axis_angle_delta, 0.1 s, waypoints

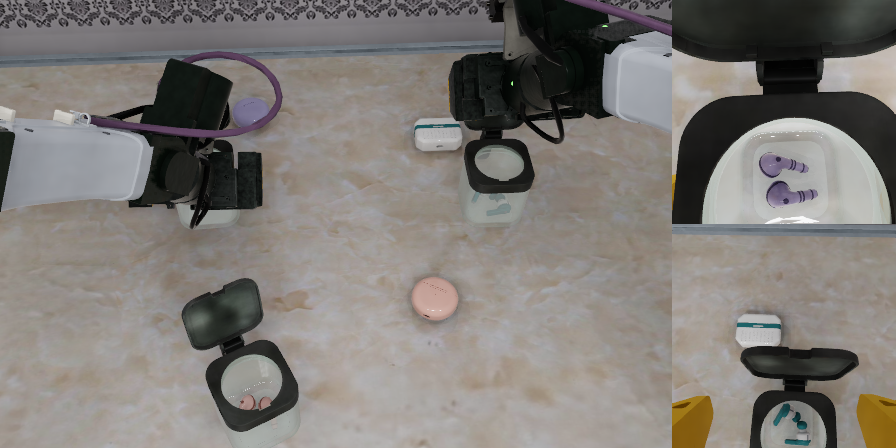R 477 -203 165, 69 5 -72, 5 -100 -2, 74. L 464 137 52, 62 -1 -79, -2 -100 0, 93. Camera -120 5 703, 62 -3 -78, -5 -100 0

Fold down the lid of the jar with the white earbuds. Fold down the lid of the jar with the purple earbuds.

right position: 4.4 -0.5 1.0; rotation: -0.70 0.65 -0.31 2.4; gripper: 3.2
left position: 1.1 1.1 8.5; rotation: 0.06 -0.72 0.69 6.4; gripper: 9.3
